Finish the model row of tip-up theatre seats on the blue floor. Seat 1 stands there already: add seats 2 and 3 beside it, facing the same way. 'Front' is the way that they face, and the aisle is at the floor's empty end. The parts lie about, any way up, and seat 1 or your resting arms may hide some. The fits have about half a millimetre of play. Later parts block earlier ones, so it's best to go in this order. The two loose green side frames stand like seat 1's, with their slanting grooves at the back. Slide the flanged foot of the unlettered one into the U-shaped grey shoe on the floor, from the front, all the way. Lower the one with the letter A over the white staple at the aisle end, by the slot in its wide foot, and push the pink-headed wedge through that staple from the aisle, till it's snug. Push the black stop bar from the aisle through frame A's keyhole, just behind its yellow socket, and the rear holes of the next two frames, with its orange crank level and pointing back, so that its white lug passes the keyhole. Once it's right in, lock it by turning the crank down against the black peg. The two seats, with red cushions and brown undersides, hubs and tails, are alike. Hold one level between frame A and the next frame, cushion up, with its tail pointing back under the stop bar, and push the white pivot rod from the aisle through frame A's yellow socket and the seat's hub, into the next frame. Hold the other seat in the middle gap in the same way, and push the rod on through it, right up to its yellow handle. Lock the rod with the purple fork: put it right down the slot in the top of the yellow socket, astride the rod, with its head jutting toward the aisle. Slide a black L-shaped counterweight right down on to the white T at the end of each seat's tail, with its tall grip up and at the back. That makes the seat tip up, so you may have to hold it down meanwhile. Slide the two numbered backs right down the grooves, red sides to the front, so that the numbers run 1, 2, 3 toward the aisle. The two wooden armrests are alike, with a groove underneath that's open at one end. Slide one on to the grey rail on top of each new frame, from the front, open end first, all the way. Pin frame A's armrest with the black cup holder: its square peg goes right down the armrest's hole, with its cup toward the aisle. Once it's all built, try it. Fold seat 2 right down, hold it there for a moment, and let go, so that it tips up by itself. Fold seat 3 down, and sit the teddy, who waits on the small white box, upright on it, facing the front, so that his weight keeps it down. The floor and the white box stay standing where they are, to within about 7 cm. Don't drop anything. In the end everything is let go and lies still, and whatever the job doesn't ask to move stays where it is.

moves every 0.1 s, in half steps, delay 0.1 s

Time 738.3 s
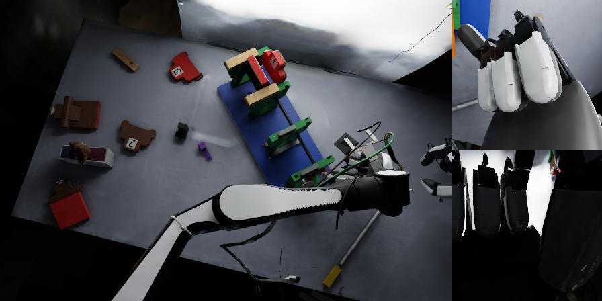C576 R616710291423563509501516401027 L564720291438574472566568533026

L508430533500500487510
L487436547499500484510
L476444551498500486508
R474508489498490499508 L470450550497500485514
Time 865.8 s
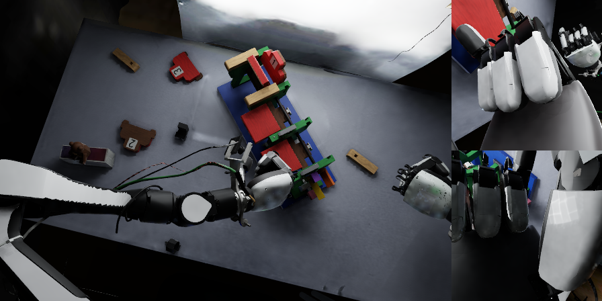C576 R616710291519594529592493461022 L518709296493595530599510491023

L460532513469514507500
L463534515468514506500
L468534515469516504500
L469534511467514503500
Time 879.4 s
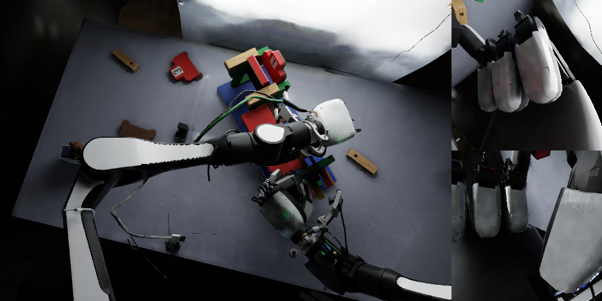C576 R538714287500586550586526455044 L557713311525588460590494544018

R485480494 L502418505
R484480492 L501434503
R475480487 L477448493499496493500
R468482483 L451458486499494493500
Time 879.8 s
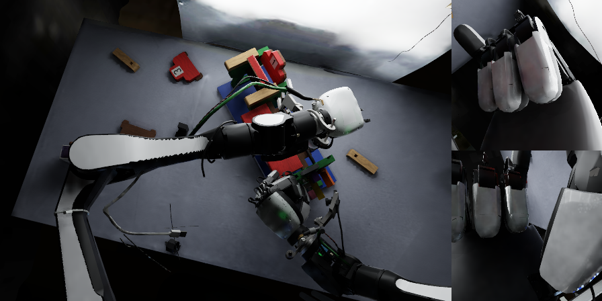C576 R536712286501587550586525455044 L556700311527588460589492544019

R462484482 L441464488501494494500
R456486480 L435476487501492494505
R458486481 L431486480500492491505
R458484481 L424496477500492491500
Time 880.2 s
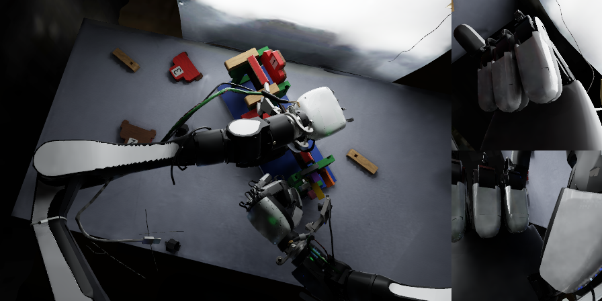C576 R531710283502587550586524454044 L545694308534585460586489549019

R471488487 L449500485
R483492493 L450510488501496498505
R496496500 L444516482498496495505
R499496502 L429524481497494496500
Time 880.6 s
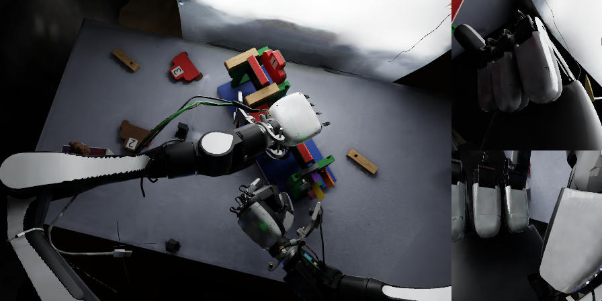C576 R526709281501587549586525455044 L535695305540583461583485553019

R499496502 L428536487497492501505
R499496502 L435544491496492503505
L440550489495494502500
L449556489496496503505
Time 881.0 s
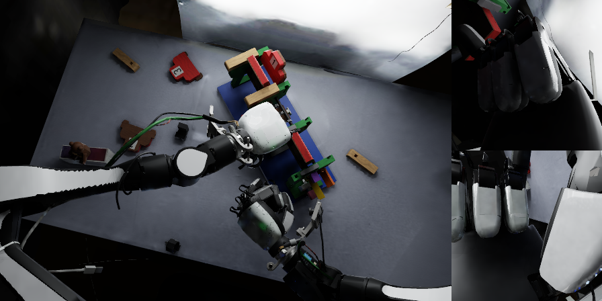C576 R526709281501587549586525455044 L523703302544581460579486559020

L452564493497496505505
L456566493495494506505
L461568493495496504505
L465568498496494503505
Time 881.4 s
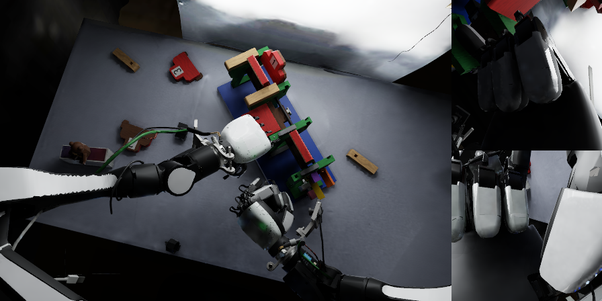C576 R526709281501587550586525455044 L514715299544579457578490562021

L464570499498494504505
L461564505498492504505
L455560513500490504505
L451556520500488504505
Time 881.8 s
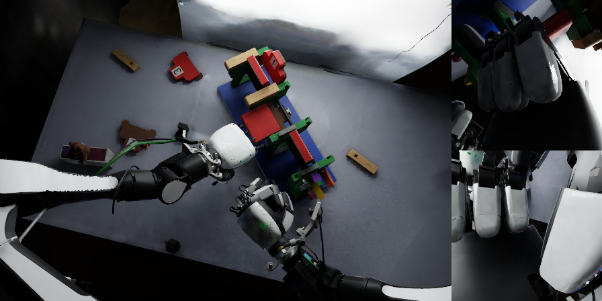C576 R526709281501587550586525455044 L507728299545578457574493566022

L442542524503484506505
L434528527506480510505
L438518524505480512505
L437500526510478516505
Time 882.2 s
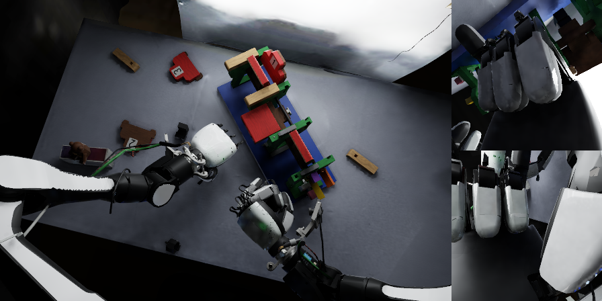C576 R526709281501587550586525455044 L495736303546581464566496575022

L435488525512476520505
L461486514508484511505
L465480516508484511505
L453474525510480519505
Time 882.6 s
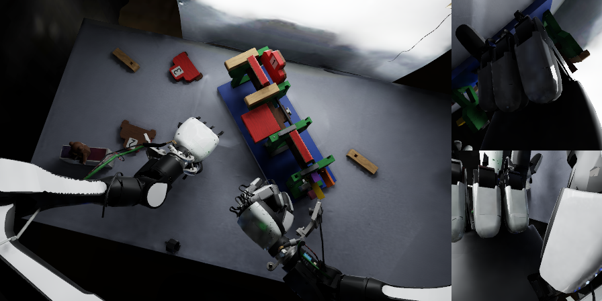C576 R526709281501587550586525455044 L483735307540589476555498583023

L470478518508486511500
L476476524509488509500
L470480523508486515500
L475480523507486513500
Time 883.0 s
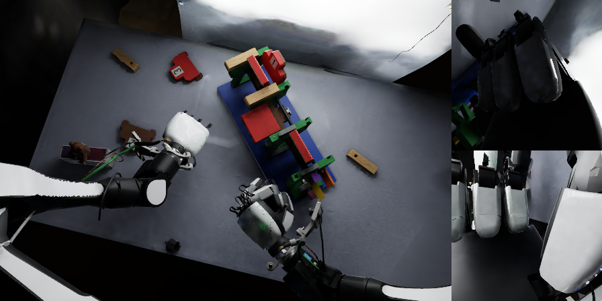C576 R526709281501587550586525455044 L475732312531594485546499589023

L486484518506492505500
L488490514503494506500
L486494513504494509500
L490494515503494506500
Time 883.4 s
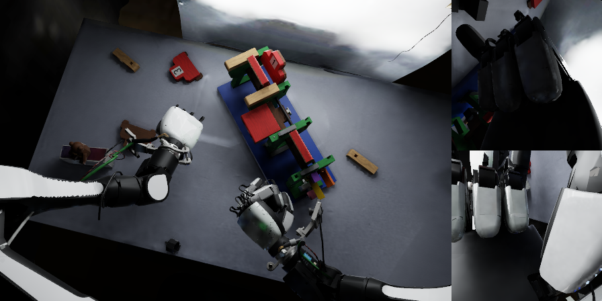C576 R526709281501587550586525455044 L470730315524597490540499592024

L491496513504494505500
L494496512503496504500
L492496512502496505500
L494496512502496505500
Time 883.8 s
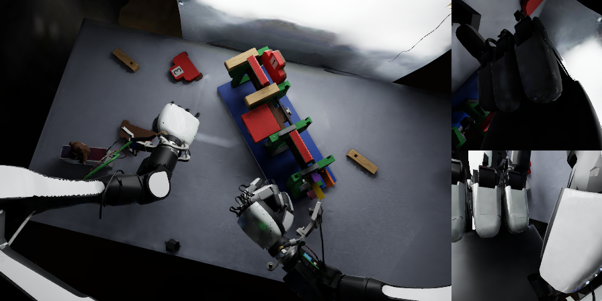C576 R526709281501587550586525455044 L468729317520598493536500593024

L494496512504496505500
L498496508
L502498505
L504500502
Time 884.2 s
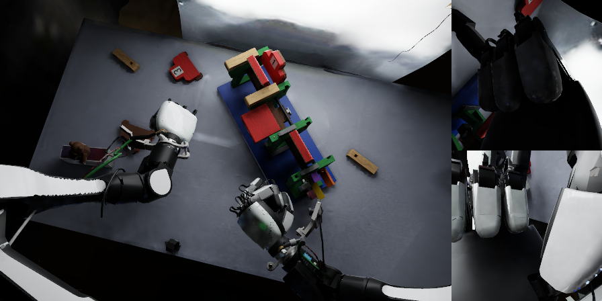C576 R526709281501587550586525455044 L466728318518598495534499594024

L504500502
L504500502
L504498502
hold
L517508524
L528516542497500501500
L527514534
L524516528
